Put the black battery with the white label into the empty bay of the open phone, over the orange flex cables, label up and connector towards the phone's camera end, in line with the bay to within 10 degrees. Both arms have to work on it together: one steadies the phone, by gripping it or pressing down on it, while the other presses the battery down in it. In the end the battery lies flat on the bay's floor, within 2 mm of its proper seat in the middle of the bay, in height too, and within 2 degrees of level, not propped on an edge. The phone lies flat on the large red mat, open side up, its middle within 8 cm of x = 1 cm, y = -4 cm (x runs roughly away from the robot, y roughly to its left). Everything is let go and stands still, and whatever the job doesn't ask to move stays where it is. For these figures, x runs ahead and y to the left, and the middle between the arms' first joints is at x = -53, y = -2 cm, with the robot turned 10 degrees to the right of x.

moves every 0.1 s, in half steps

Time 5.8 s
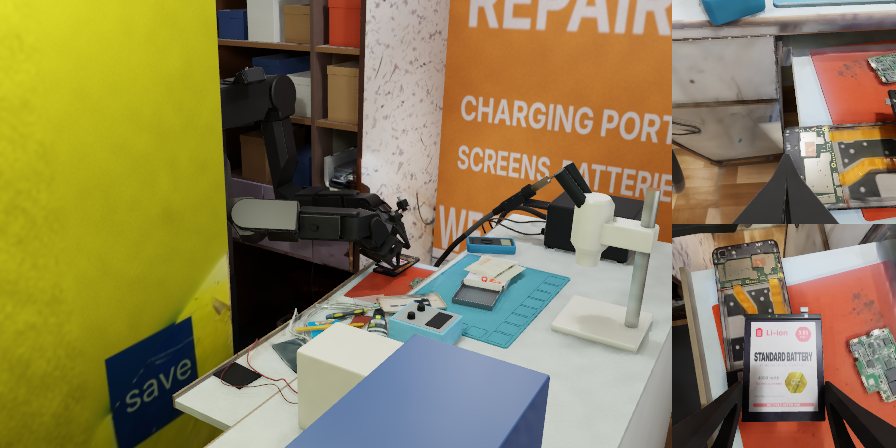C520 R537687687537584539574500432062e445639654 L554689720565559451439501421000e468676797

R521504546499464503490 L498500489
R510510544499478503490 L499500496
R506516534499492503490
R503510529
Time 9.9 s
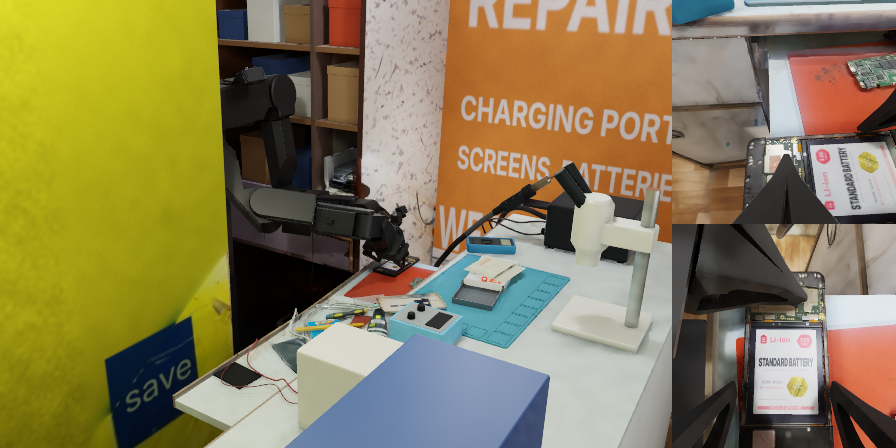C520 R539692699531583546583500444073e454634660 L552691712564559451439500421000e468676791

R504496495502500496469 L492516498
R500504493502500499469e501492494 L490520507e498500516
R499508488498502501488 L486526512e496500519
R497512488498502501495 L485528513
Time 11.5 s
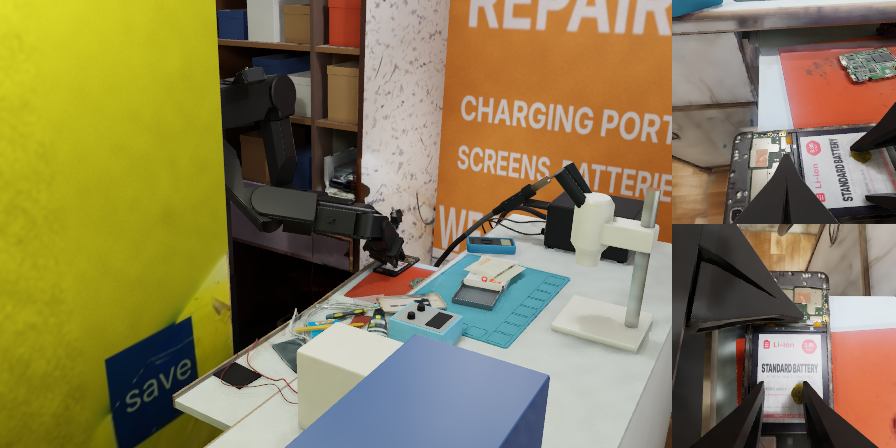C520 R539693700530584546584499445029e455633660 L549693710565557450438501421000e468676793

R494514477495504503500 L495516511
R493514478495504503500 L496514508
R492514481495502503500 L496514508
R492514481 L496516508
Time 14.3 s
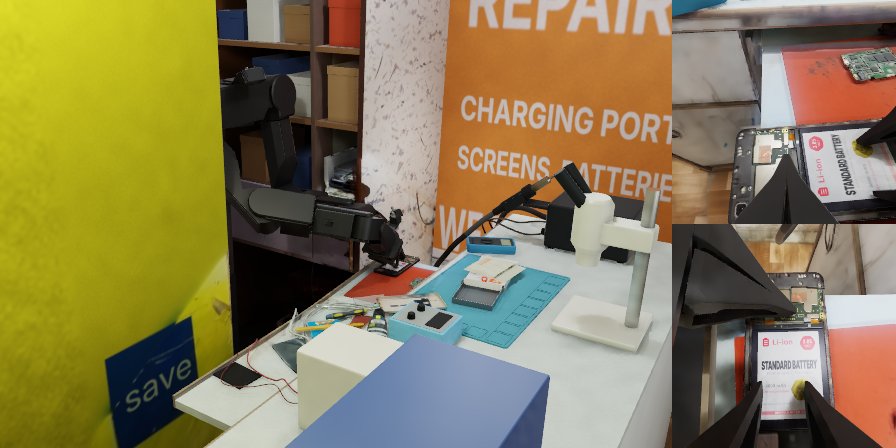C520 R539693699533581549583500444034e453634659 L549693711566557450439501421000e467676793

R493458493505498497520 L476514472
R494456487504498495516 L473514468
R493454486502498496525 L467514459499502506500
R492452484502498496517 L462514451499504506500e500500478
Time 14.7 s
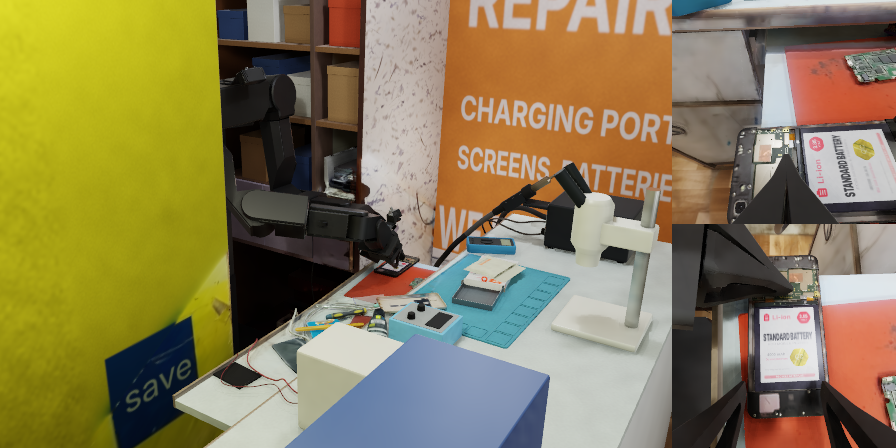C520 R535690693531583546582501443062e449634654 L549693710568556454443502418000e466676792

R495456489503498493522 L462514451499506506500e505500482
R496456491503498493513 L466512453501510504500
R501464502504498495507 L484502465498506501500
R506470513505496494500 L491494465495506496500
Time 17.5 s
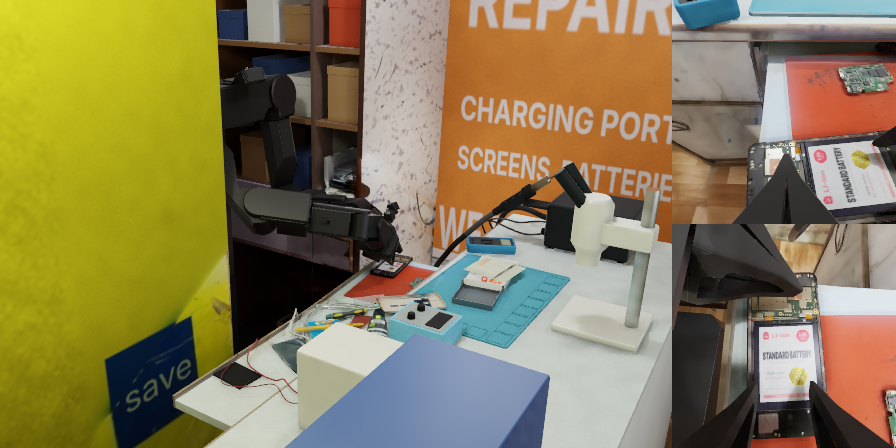C520 R535689695529581551587500451040e451633655 L547688710569557455445500416000e468676793

R512524514497492502490 L492540498504498507500
R504520502497496502494 L486538507505498504500
R501514494 L484538508
R502508492495498503500 L478542507503500505500
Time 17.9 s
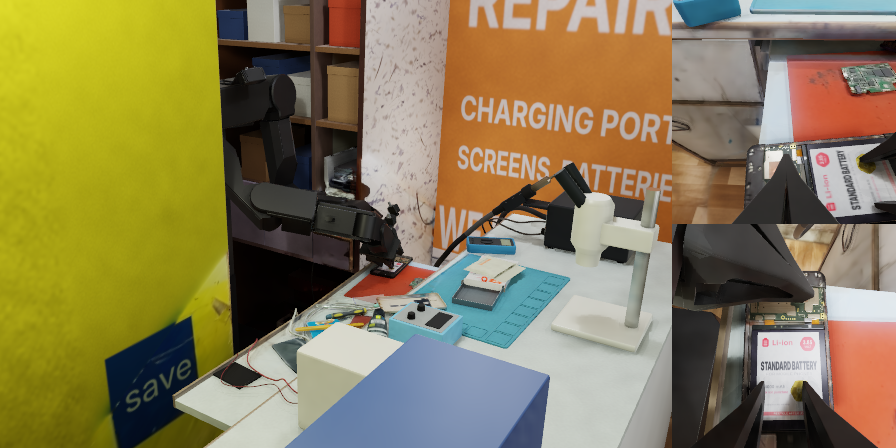C520 R536693697527581552589500454029e455630658 L547689710570556456446501416000e468676792

R499508488492498503500 L474546508504500507500e488502515
R498510487491500504500 L479540505504500507500e495500513
R493514486489500505500 L481532501504504507500
R492516484489500505500 L485530503503502505500
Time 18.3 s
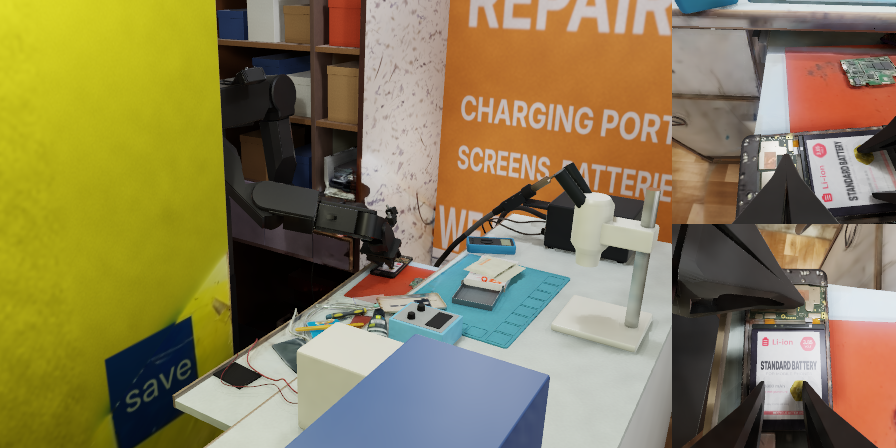C520 R536693697525583550589500455029e456630658 L546691710570556456447499415000e467676792

R492516484492500506500 L490528507505500504500
R493514486493500504500 L488530508505502504500
R493516486493502504500 L488530508506502505500
R492516484493502504500 L490526507505502504500
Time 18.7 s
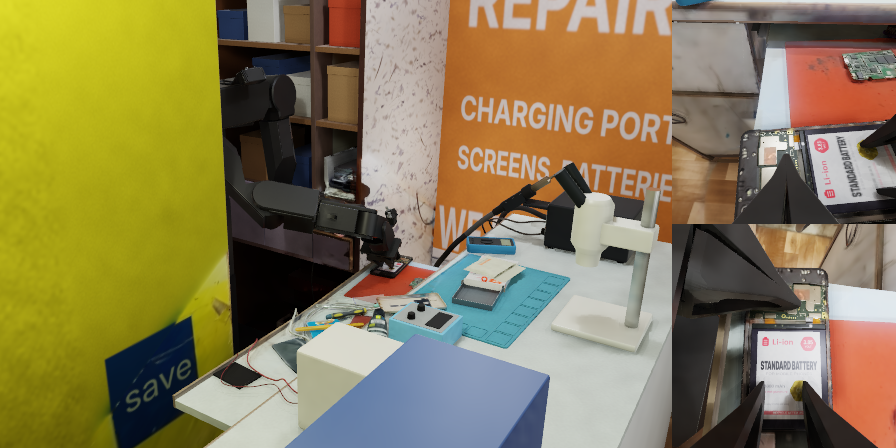C520 R536693697525583549589500455029e456629658 L545693710569557456447500415000e467676793

R493514486495502503500 L495516503
R494512485495502503500 L495516503
R494512485495502503500 L495516503
R494512485 L495514503
R493514486 L495514503
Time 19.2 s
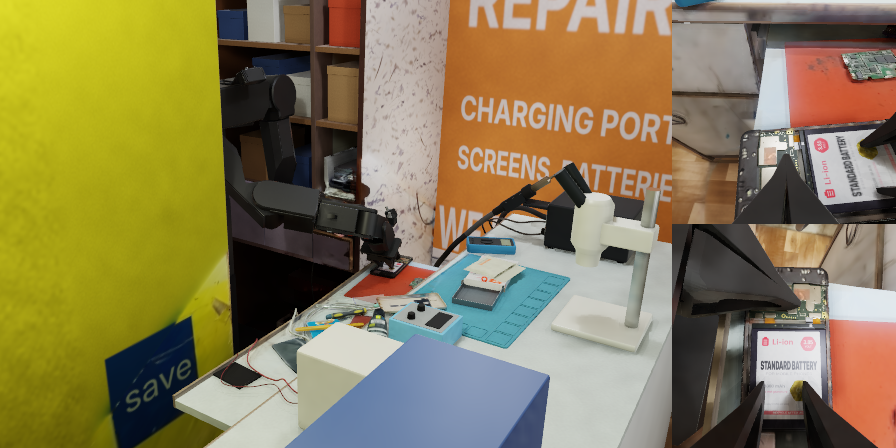C520 R536693697525584549590499455029e456629658 L545693710570557456447500415000e467676793

R493512486 L495514503
R494512485 L495514503
R494512485 L495514503
R494512485 L495514503
R494512485 L495514503
R494512485 L495514503
R494508492499502503500 L495514503
R493506497503502501500 L495514503
R496502505506502498500 L495514503
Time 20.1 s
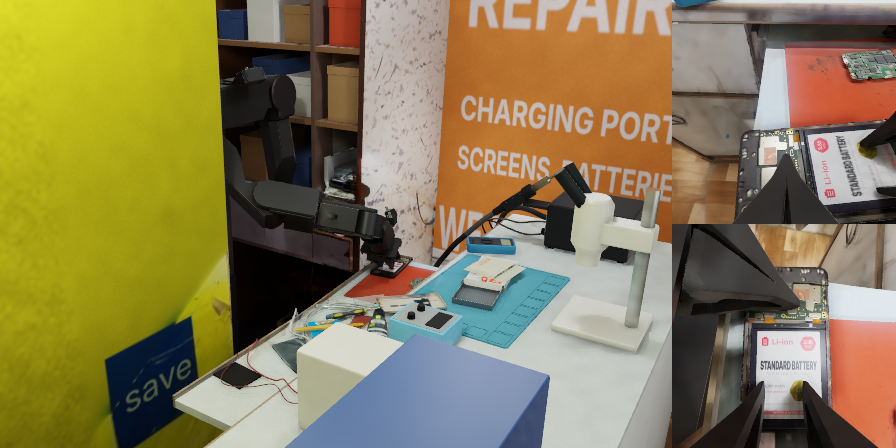C520 R536693697525584548590499456029e456629658 L545693710570557456447500416000e467676793

R498498511511502495500 L495514503
R500494517515502494500 L495514503
R502492521515500494500 L495514503
R502484521512500497500 L497510502
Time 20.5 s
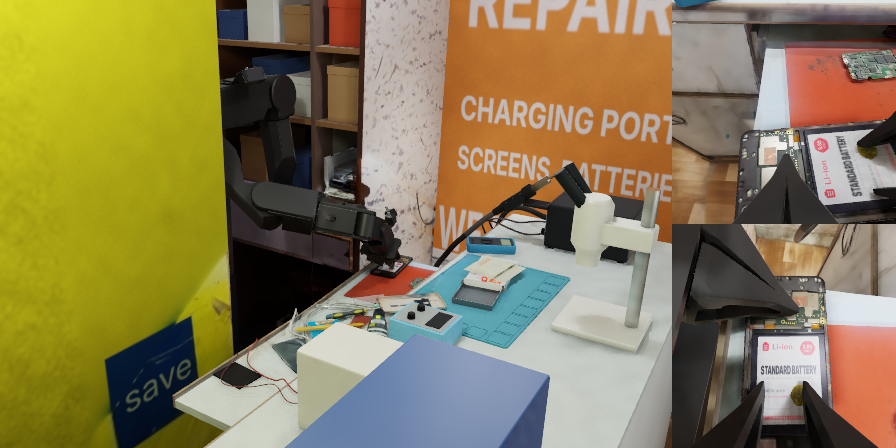C520 R536693698527580553589500454029e455630658 L545693710570557456447500416000e467676793

R501474516508500497500 L499506503500500500500
R502462511505498497528 L504496499497500495500
R499456503500498500528 L509488496494500492500
R502454496498498501540 L511478502494498492514
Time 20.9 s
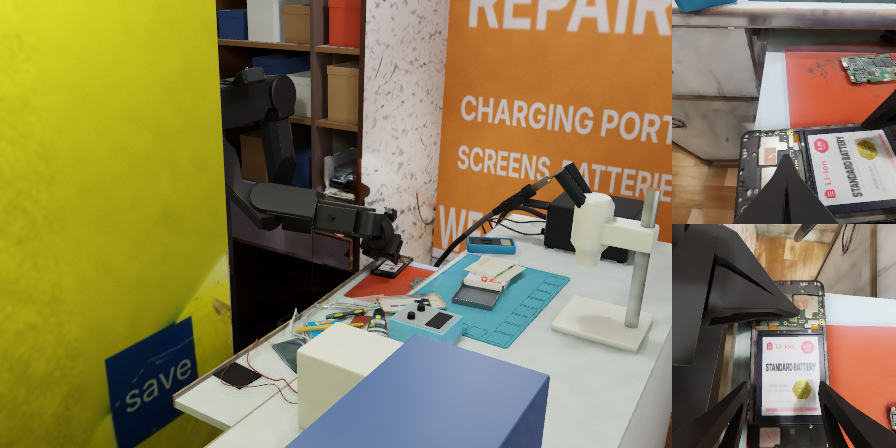C520 R536689697525582551589501454060e455630657 L546693710571554455446500416000e466676794

R507450496498498497525 L510468508494498492506
R507460500501498494514 L504456527494500492509
R511466502504498492500 L499444544496500493500e497496546
R509476503504500495500 L498436550494498492509
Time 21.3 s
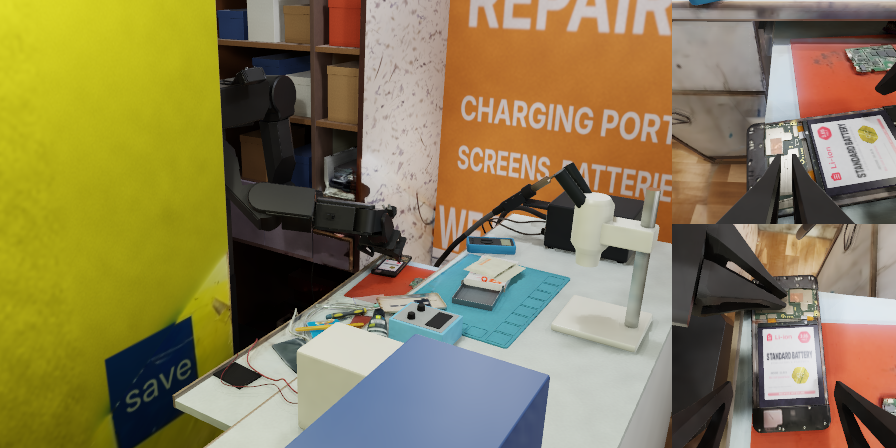C520 R535687697524583550589501454079e454630656 L544692716570556455446501416010e465676799

R509476503 L501428538493498490506
R509476506504498495500 L505432514490500490500
R508478504504498495500 L513436501489498488500
R508482502 L515448497490498490500
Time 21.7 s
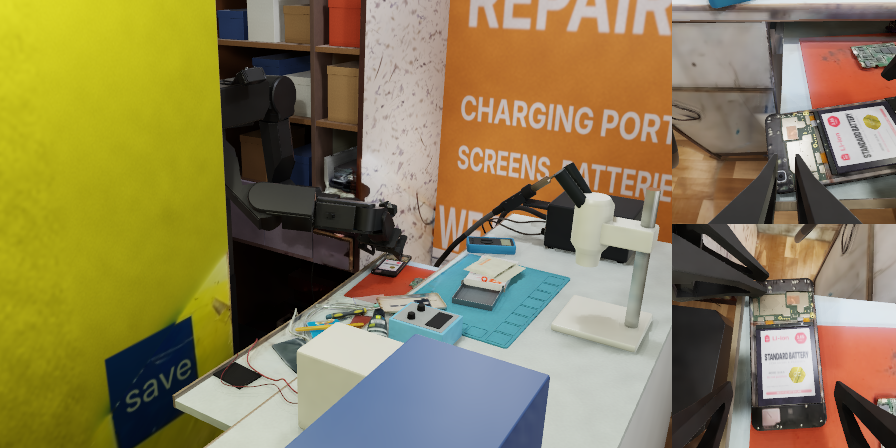C520 R536685697525583550589501454079e454630656 L542690720570556455446501416013e464676804

R504488502 L514450495492498491500
R501494502 L514450495492498491500
L514450495492498491500
L513460494493498493500
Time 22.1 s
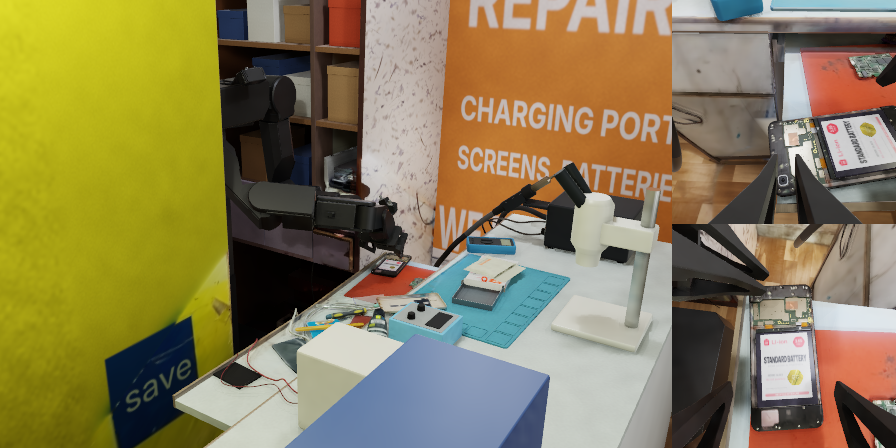C520 R536684697526582551589500454079e454629656 L543687720571553455446501416013e464676804

L508476494495500496500
L507486496
L505488497
L504490495
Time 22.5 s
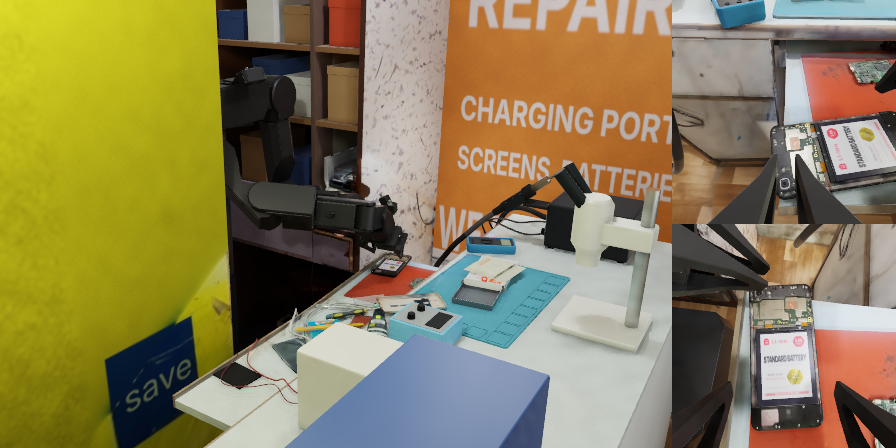C520 R536684697526582551589500454079e454629656 L543685720572552454446500416013e464676804

L503492498
L502496499
hold
hold
hold
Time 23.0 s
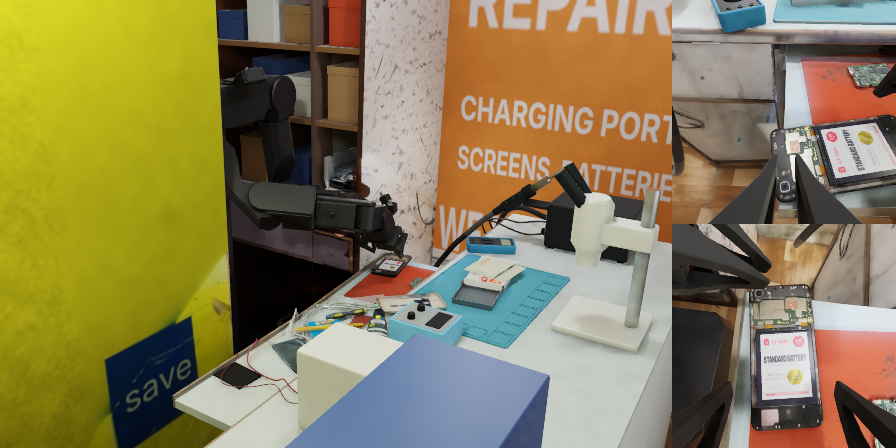C520 R536684697526582551589500454079e454629656 L544684720572552454446500416013e465676803

R502508499500498500486 L505510487502500503496
R503516501500496500486 L509520474504500507500
R503530498497496502475 L515534461507500510493
R500536507497494502484 L510552454510500515500
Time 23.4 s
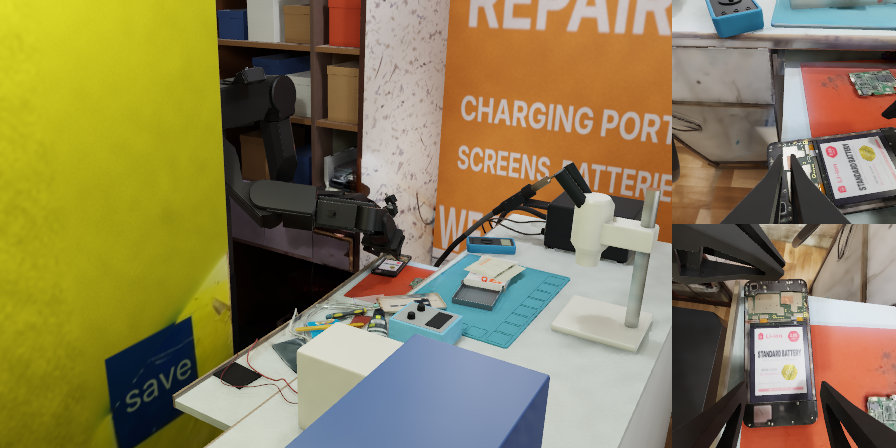C520 R537685695527581552590499455057e455628656 L547684717572553455447500415006e468675800

R500536517498494504474 L499554467511500512494
R501532519498492504484 L491546477507502507500
R503526512497494502490 L482542491504502507500
R502520511 L481538496504502507500
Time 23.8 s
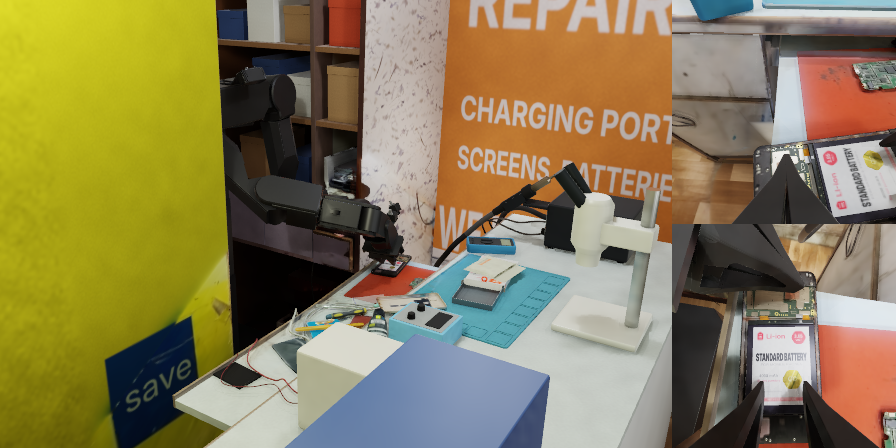C520 R537690696524581553591500459030e458626658 L548689714570557457447501415000e470675795

R500518510 L479536497503502505500
R498518511 L479536497
R498516511 L477536499504502507500
R498514508495498503500 L476534497504502507500
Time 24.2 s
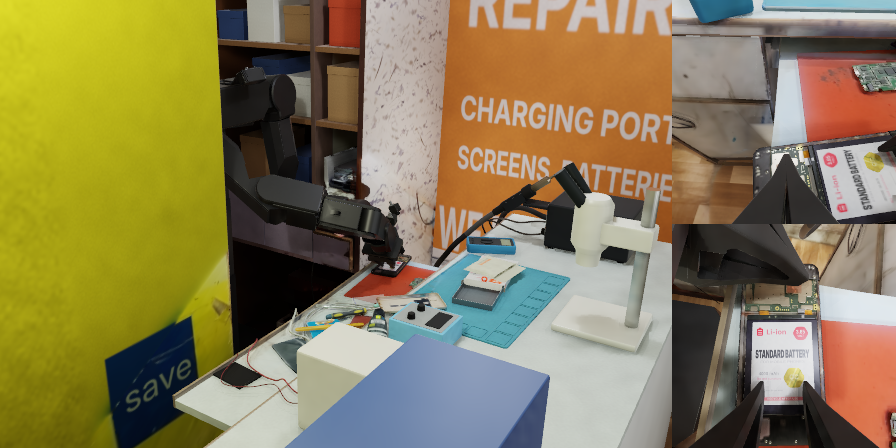C520 R537692696524582553591500459030e459626659 L549689713571556457447501415000e469675795

R497512509 L477532499504502507500
R496508515 L477532499504502507500
R495506518 L477532499504502507500
R492506520 L477532499504502507500
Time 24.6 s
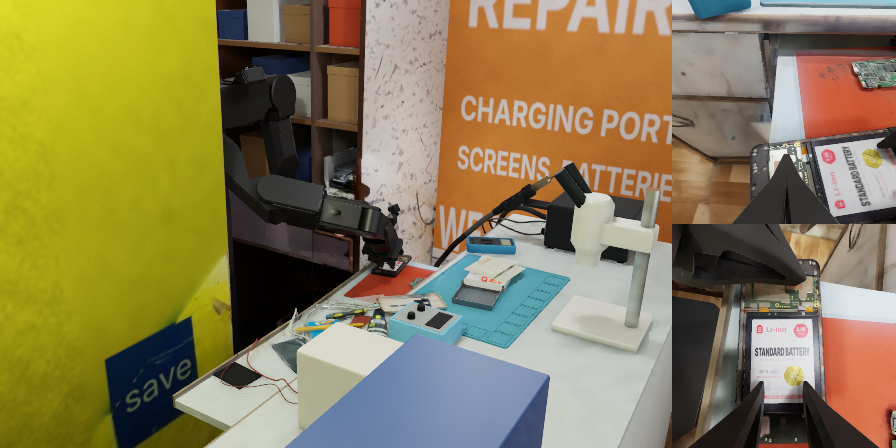C520 R537692696523583551591500459030e459626659 L547691713570557457447501415000e469676795

R494506516 L483528500503502505500
R493510514 L493514500
R491514508 L497506499
R492514510 L497506499
R492514510 L497506499
R491514508 L497506499
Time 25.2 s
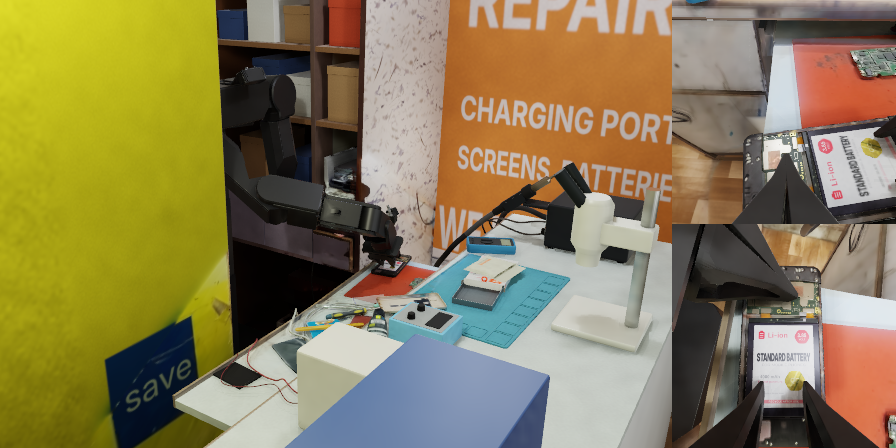C520 R537692697523583551592499460030e459626659 L546693713569558457447501415000e468676796

R491512508 L497506499
R496508508 L497506499
L498506501
L498506501
L498506501
L498506501
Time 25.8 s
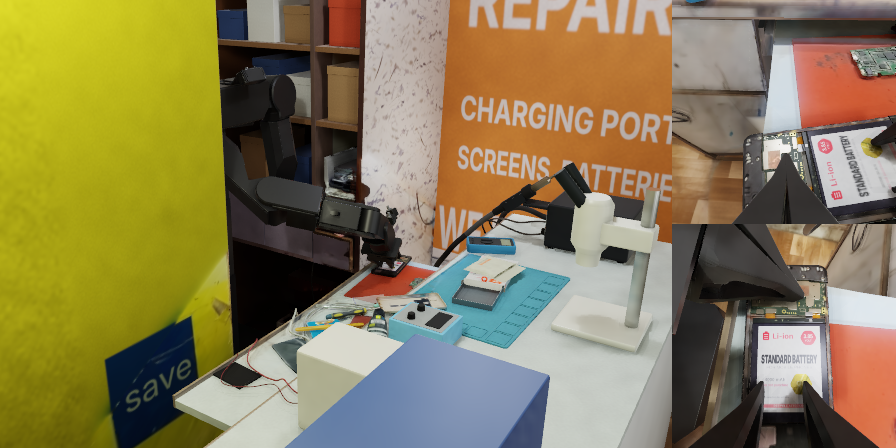C520 R536693697523583551592500460030e458627659 L546693713569558457447501415000e468676796

L498504501
L498504501
L498504501
R499504498 L498506501
R498504497 L498508501
R497506495497500502500 L498510501
R497508495 L498512501
